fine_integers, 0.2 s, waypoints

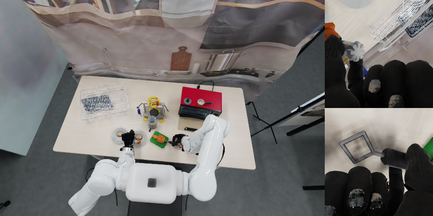R 312 -114 27, -32 76 -57, -74 17 65, 16, tips 0 -140 190, 5 -167 184, -4 -127 90, 6 -125 86, 10 -127 69. L 338 217 98, 47 11 -88, 86 17 48, 15, tips -18 146 188, -15 162 177, -11 134 94, -1 132 79, 10 126 67. Camera -47 -36 1305, 46 2 -89, 7 -100 1
31198,-11351,2710,-13617,23071,13991,1629,18,-14006,19038,518,-16686,18386,-390,-12699,9014,637,-12529,8576,1031,-12652,6914,33832,21656,9776,17621,21504,5608,1472,-1836,14574,18757,-1524,16234,17714,-1098,13397,9446,-143,13192,7948,986,12574,6710

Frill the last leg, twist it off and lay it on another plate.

31200,-11339,2715,-13622,23049,14010,41,0,-14028,19035,474,-16767,18436,-391,-12699,9013,635,-12529,8573,1038,-12647,6923,32933,24629,9708,16794,22214,5842,0,-1847,14608,18745,-1529,16244,17721,-1098,13397,9445,-147,13194,7943,986,12574,6710
